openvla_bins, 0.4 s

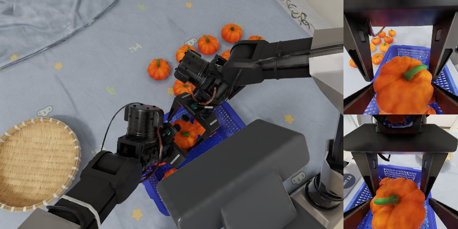R 30 41 579, -43 65 63, -67 -69 26, 90. L 17 59 583, 48 -11 87, 67 70 -27, 77. Camera 747, 0 -37 -93

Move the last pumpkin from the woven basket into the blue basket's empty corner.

129 129 129 129 128 129 132 128 128 128 128 128 128 101
